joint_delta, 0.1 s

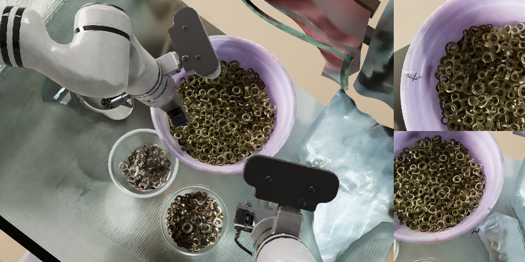R joints 14 108 -93 -114 -148 -102 182, 313 -223 167, 28 12 -95, 38 -92 0, 39. L joints -70 -118 126 49 131 67 -206, 393 -10 106, 21 -12 -97, -55 -84 -1, 37. Camera 227 -156 800, 20 14 -97, 57 -82 1

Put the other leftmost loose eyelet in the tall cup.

R500500500500500500500499 L471459494413495454528501
